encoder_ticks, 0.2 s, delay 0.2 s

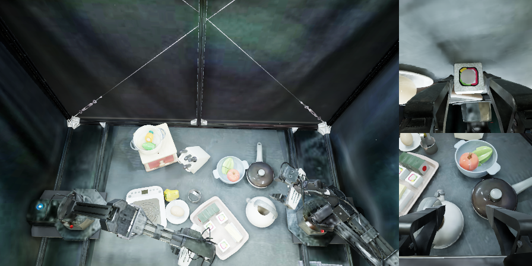R joints -57 -64 72 35 47 -46, 99 -297 137, 26 66 -70, 91 -42 -6, 59. L joints -15 47 -23 3 103 3, -91 85 24, 21 57 -80, -94 34 -1, 36. Camera -222 1 1247, 44 0 -90, 2 -100 2
1395,1320,2872,2445,2581,1519,59,1878,2578,1789,2079,3217,2084,36

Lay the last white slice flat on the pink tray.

1395,1320,2872,2445,2581,1519,59,1882,2515,1806,2075,3210,2112,0
